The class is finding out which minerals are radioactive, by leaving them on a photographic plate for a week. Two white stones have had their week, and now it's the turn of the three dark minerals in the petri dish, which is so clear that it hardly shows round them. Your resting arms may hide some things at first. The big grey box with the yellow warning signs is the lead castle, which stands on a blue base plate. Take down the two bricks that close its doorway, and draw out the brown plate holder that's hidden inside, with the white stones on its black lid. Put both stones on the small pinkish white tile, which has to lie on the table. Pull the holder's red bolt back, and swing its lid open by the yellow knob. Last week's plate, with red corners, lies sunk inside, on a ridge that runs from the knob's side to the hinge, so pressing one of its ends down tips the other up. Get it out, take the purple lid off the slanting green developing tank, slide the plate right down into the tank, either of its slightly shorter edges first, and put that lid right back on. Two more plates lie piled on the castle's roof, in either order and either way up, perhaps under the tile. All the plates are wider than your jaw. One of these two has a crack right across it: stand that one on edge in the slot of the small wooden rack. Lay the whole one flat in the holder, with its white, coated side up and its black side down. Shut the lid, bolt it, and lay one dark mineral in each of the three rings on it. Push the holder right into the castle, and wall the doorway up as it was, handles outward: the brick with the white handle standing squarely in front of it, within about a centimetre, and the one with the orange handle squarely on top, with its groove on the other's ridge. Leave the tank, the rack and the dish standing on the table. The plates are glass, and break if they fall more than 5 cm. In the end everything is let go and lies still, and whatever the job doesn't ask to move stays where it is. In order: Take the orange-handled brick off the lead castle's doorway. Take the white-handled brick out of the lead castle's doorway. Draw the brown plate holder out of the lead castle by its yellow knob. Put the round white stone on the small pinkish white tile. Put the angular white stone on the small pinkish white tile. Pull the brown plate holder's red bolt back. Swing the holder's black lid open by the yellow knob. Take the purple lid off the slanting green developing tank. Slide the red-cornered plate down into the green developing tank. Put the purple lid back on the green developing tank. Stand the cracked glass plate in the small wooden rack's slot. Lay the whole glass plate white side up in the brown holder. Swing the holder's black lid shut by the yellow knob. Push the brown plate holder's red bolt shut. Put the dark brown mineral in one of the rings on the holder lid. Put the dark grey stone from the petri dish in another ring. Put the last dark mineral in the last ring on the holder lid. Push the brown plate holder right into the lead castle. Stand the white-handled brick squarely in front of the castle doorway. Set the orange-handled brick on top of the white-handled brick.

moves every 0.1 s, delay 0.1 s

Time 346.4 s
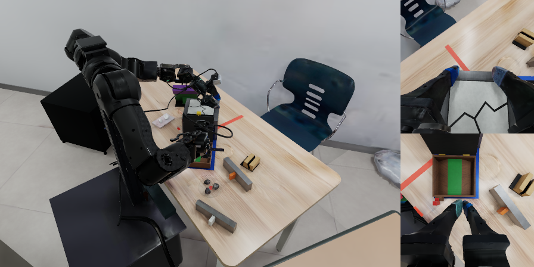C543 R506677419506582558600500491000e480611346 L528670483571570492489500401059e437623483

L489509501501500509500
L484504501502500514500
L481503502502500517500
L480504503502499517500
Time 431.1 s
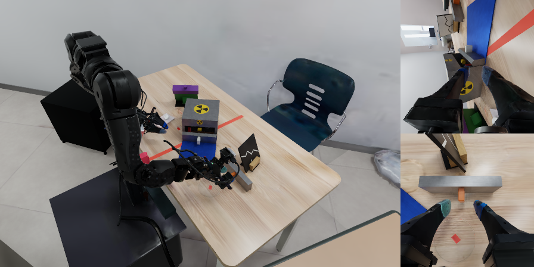C543 R536697406561570538553500415041e465632359 L470686460588541477459591504022e386627481

R509514507
R504508503499500501460
R500503501500499501460
R499501500500499500473
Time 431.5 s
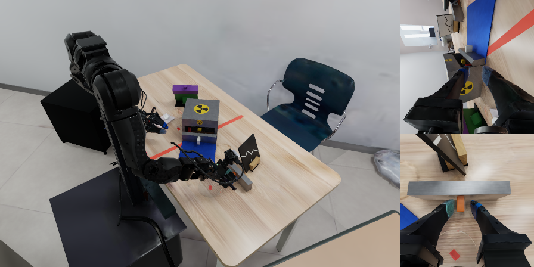C543 R539700408561570538553500415011e468634364 L470686460588541477459591504022e386627481

R499502499499500500489
R499502498499500500489
R499502499499500500489
R499502499
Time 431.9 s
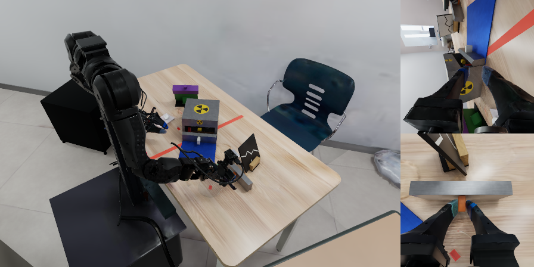C543 R539700408561569538553500415012e468634364 L470686460588541477459591504022e386627481

hold
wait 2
R499493499
R498485500
R490476507501492499490
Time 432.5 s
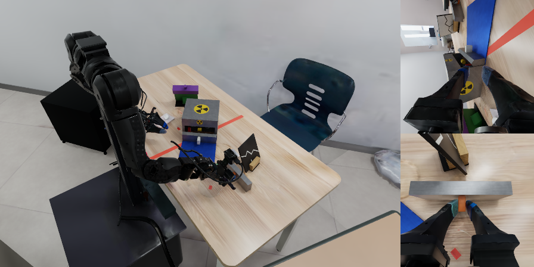C543 R536700408558572537553500415012e467633362 L470686460588541477459591504022e386627481

R485467514504487496490
R475463529505481495490
R464465540505478496490
R459471550504475497490
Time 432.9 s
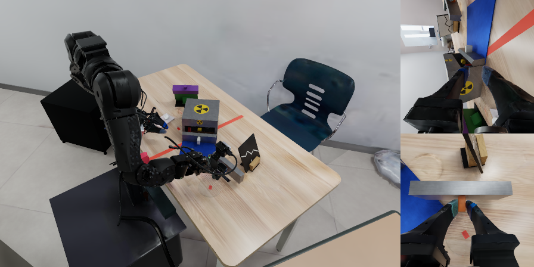C543 R525691415549572549570500429012e465630356 L470686460588541477459591504022e386627481

R459476555504473498490
R467478560504472497490
R474478564504472496490
R481481564504474496490
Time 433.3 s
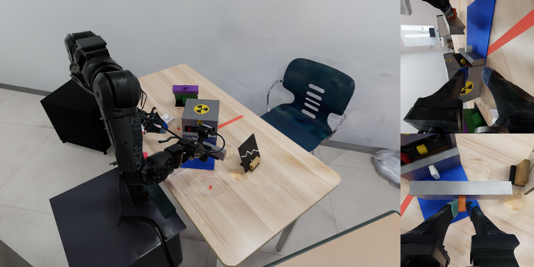C543 R510687432529573562590501457012e467630357 L470686460588541477459591504022e386627481

R483484561504476497490
R491488544503483498490
R496488533503489498490
R500491518503495498490
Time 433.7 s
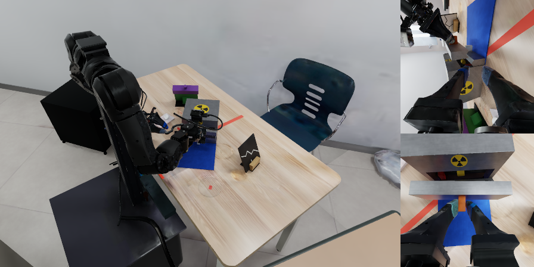C543 R503685452510573568599499486012e473634368 L470686460588541477459591504022e386627481

R501490511504498499490
R502491507504499499490
R502490507504499499490
R502489508505499499490
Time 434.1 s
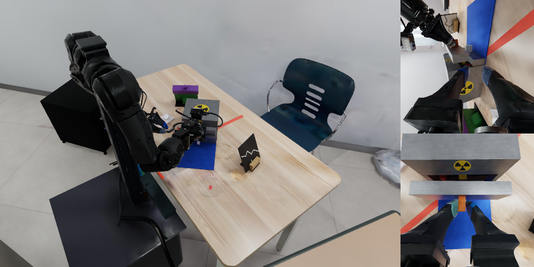C543 R502685453509573568599500487012e474634370 L470686460588541477459591504022e386627481

R502489508505499499490
R502491506503500499490
R502494504
R501497502
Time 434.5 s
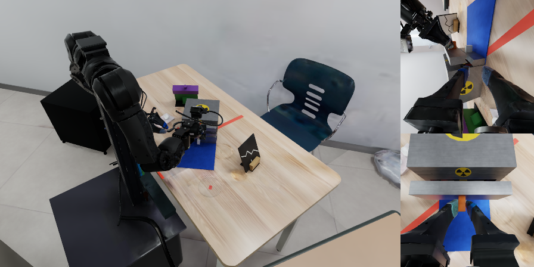C543 R502683454509571570599499488012e474634371 L470686460588541477459591504022e386627481

R501498501
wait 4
R500506507
R501513513
R500517510
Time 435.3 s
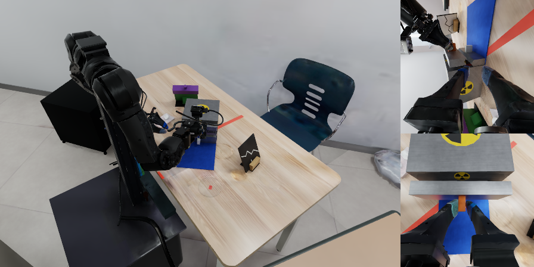C543 R503684457510570571599499487012e474635372 L470686460588541477459591504022e386627481

R499518503
R499511500499499501523
R499504500500499501523
R498503499499499500517
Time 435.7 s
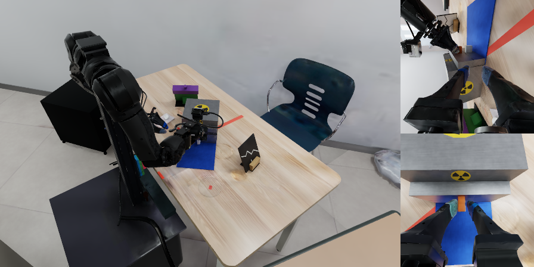C543 R504688458510570571599499487024e474636375 L470686460588541477459591504022e386627481

R495503500
R495503500
R496503500
R496503500
R496503500
R497503499
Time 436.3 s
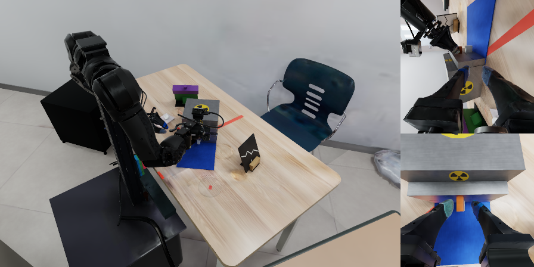C543 R504688458510570571599499488033e474635375 L470686460588541477459591504022e386627481

R498502499
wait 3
R499492492
R498483485
R501470476
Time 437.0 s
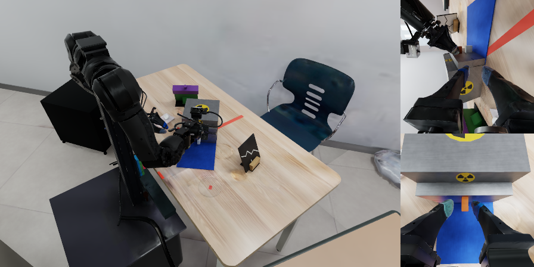C543 R501684458507568573599501489033e474635372 L470686460588541477459591504022e386627481

R504465468498501498500
R505468475
R505476480498501498500
R505489487497502499500
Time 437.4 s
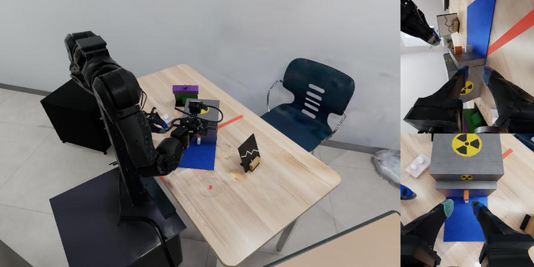C543 R500672450507568573599501490033e474631364 L470686460588541477459591504022e386627481

R506498492497502498500
R505503494498502499500
R505503494
R505504493497502499500
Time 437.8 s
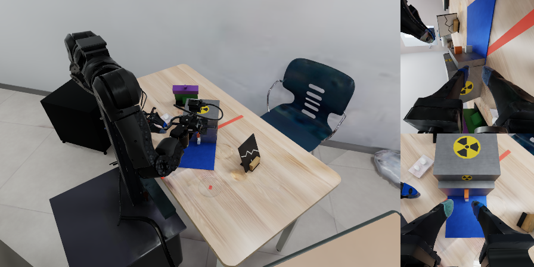C543 R500670449507568573599501490033e474630362 L470686460588541477459591504022e386627481

R506503494497502499500
R505502496
R503501497
R502501498
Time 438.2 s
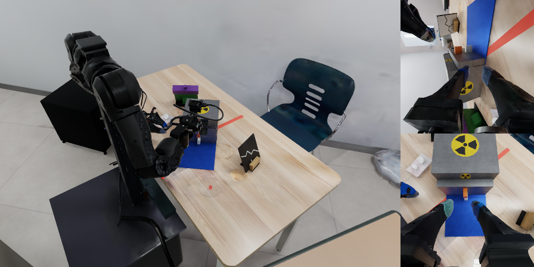C543 R501671448508569572599500488033e474630362 L470686460588541477459591504022e386627481

R502501498
R500500499
hold
hold
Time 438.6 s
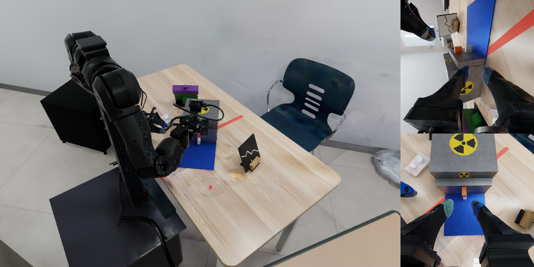C543 R502671448509570571599500488033e474630362 L470686460588541477459591504022e386627481

hold
hold
hold
hold
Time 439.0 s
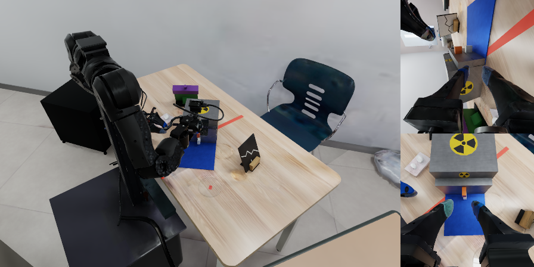C543 R502671448509570571599500488033e474630362 L470686460588541477459591504022e386627481

hold
hold
hold
hold
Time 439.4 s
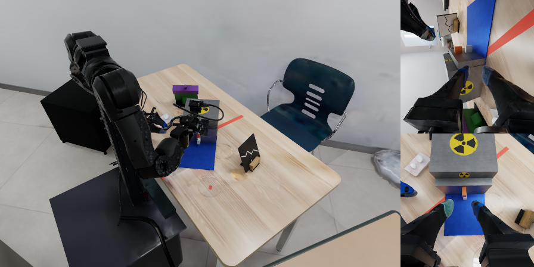C543 R502671448509570571599500488033e474630361 L470686460588541477459591504022e386627481

hold
hold
hold
hold
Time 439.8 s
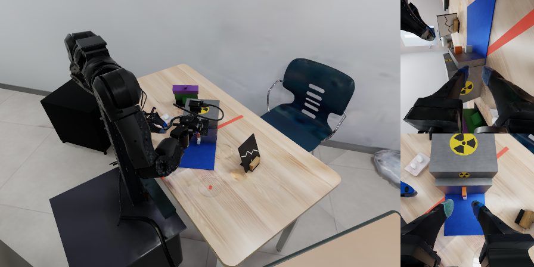C543 R502671448509570571599500488033e474630361 L470686460588541477459591504022e386627481

done
